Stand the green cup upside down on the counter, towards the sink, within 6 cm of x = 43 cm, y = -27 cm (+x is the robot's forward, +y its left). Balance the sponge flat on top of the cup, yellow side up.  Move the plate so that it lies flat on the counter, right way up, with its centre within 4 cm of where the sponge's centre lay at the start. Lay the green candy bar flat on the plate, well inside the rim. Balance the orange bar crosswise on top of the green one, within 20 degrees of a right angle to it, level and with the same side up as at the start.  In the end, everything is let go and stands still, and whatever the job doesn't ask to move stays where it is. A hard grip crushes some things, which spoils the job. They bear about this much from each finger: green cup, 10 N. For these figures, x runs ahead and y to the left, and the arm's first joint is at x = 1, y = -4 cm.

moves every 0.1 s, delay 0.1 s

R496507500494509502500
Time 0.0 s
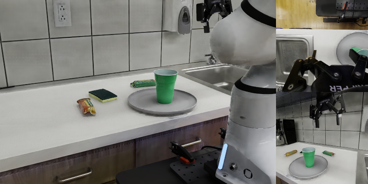C519 R572532517518598495415513449088e578442405

R492514500489517505500
R487522501482528507500
R485526505477534509500
R484528508475537509500
R484529510473539509500
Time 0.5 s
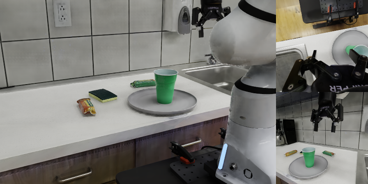C519 R567539514505597476404498472088e576441415

R484528511473539509500
R483527511473539509500
R483526510473539509500
R483525510472539509500
R483525510472539509500
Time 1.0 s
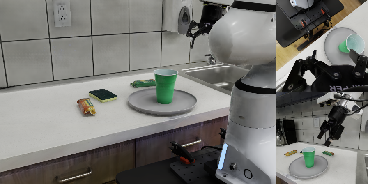C519 R560551515473583451404483524088e571445439

R483525510473539510500
R483525510473539510500
R482524509473539510500
R480526507473538511500
R477529505473537512500
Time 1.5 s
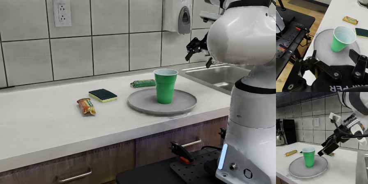C519 R552563517437560451432487572088e571452456

R471535499477532513500
R466539494481527515500
R469534492487520513500
R473529493491515510500
R483517498496509506500
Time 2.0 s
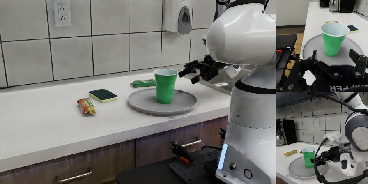C519 R541577515413536466463499593088e572460467

R491507502499505503500
R497500504500503501500
R499497505
R499496504
R499497504
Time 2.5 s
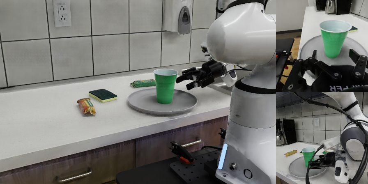C519 R538581514411532469467501594088e572462470

R499497503
R499497502
R499497501
R499497500
hold
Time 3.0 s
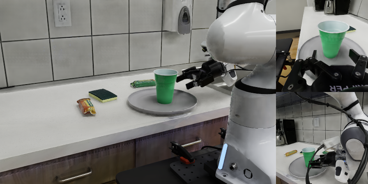C519 R538580515410532470469500595088e573462469

hold
hold
hold
hold
hold
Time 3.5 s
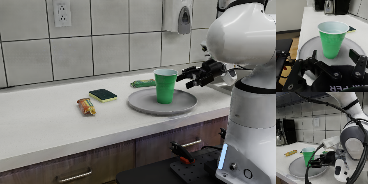C519 R538580515410532470469500595088e572462469

hold
R488509499
R475517498
R464521493
R459522489
R462521487
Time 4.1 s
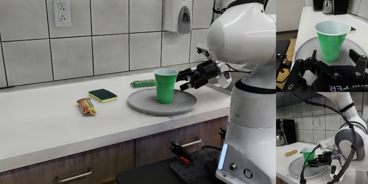C519 R531582515410532472470501595088e571462469

R467520488
R480515492
R490511496
R498509499
R501508501
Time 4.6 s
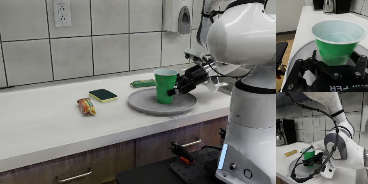C519 R521586511410532471470502595088e567462469

R501507500
R501507500
R501506501
R501504501
R500501502
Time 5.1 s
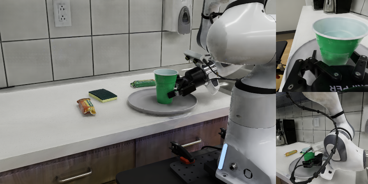C519 R521588511410532471469501595088e567463470

R500499502
R499498502
R500498501
hold
hold
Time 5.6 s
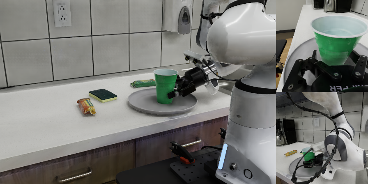C519 R521588511410533471469500595088e566463471

hold
R500499499
R499498499
hold
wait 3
R500500500500500500485
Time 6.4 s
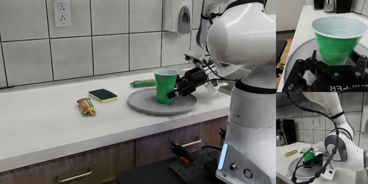C519 R521588511410532470469500595088e566463471

R500500500500500500485
R500500500500500500487
hold
hold
hold
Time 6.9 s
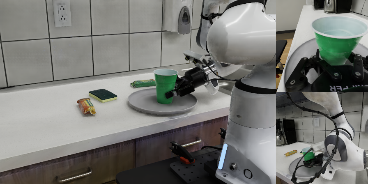C519 R521588511410532470469500595073e567463470

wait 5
R499486500
R498473499
R504457502
R511444504500500501500
R532451513499500502500
R550464521499500504500
R561479527498500505500
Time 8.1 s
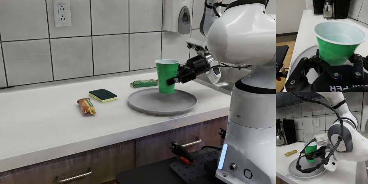C519 R524574515409529470469500595073e569459466

R564491529497499506500
R553500525497498505500
R541505521497497504500
R523507513498497502500
R511505506499496501500
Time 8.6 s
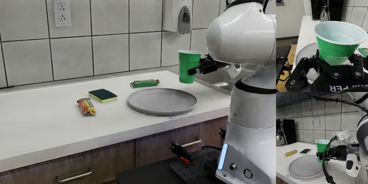C519 R544569525406522473472499596073e577464471

R505503501499496500500
R503501499500497499500
R502500499
R502500498
R502500498
